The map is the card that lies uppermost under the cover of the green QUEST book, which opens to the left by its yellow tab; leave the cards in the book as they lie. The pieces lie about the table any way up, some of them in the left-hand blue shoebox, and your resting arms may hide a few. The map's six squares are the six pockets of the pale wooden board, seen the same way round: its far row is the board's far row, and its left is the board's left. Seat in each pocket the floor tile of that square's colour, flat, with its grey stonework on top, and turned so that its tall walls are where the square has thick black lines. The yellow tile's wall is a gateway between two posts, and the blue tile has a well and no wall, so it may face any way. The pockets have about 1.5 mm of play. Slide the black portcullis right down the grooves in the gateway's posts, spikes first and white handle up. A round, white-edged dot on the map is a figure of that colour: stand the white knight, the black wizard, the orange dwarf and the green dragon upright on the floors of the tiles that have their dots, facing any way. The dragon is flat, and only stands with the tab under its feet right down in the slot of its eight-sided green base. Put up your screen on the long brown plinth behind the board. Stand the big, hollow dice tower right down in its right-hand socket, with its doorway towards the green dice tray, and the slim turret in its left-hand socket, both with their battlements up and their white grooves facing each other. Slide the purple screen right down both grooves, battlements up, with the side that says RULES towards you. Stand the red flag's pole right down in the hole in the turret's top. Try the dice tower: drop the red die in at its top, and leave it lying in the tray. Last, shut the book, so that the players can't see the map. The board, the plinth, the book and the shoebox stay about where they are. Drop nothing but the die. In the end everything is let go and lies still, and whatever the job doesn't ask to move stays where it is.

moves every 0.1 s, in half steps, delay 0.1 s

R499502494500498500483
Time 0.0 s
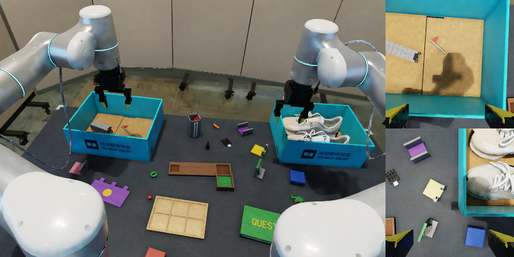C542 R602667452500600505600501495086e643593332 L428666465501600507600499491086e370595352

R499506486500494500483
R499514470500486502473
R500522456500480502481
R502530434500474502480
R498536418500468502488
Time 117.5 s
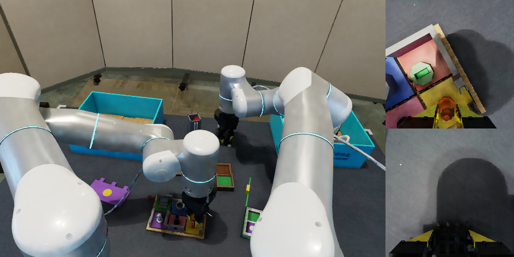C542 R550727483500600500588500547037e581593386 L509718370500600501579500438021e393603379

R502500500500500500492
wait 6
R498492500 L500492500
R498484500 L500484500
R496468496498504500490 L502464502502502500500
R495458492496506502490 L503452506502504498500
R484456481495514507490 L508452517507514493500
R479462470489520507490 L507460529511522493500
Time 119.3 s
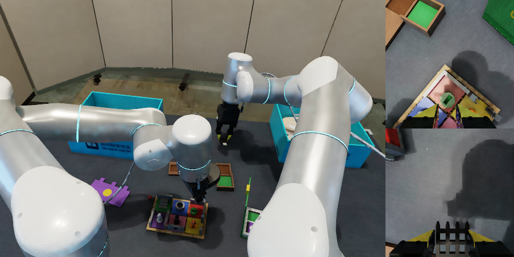C542 R542710467487597480598515509037e589584381 L511701385512597519546511412021e384599370

R450434416462546506490 L509438577540554494500
R450434418460544504490e523486484 L507438578542552500500
R454436418460542502490e525488484 L507438578542550502500
R457442430464536501490 L511438575545550506500
R464448433466530499490 L505442578547546508500
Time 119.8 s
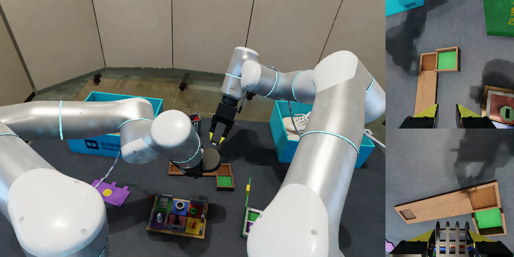C542 R530693446470585456591512461036e594579377 L514685405530585543498546411021e377596361

R471460446472524497490 L507448570543540508500
R476470456478518498490 L502454566537532509500
R483480469486512499490 L503464554531526509500
R490488479490506499490 L500470546527520508500
R495494488 L501480530516512504500
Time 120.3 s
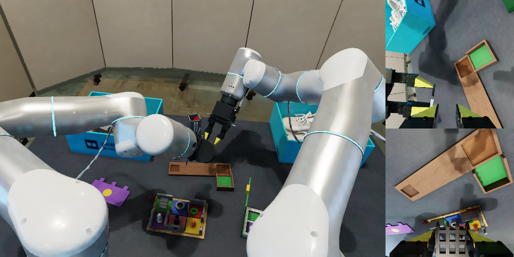C542 R524685435462575446583501444036e596577375 L516673420541570559466571438021e375593357

L500488520510506503500
L501492510506502501500
L500498502
hold
hold
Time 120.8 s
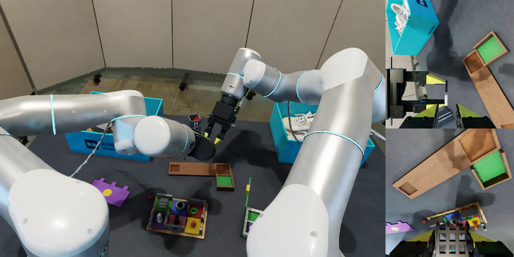C542 R524684434462574445582499443036e596577374 L516671424542567562462575445021e375592357

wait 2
L504504504
L507508507
L514520517
L518530524
L521532526
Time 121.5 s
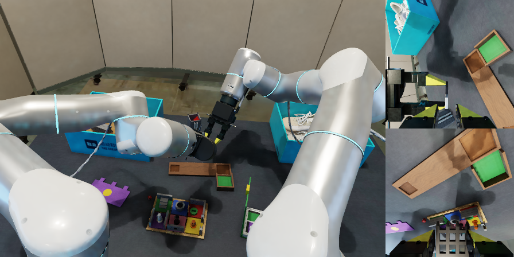C542 R524684434462574445582499443036e596577375 L517673426542566562462575445021e377593360

L519528526
L514520519
L509514513
L507508505498502500479
L504504502498502500479
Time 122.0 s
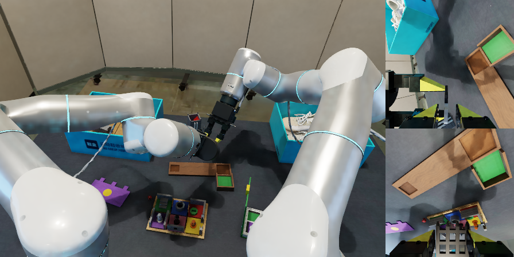C542 R524684434462574445582499443036e596577375 L520678430542567562462575445015e381595365

L502502502500500498492
hold
hold
hold
hold
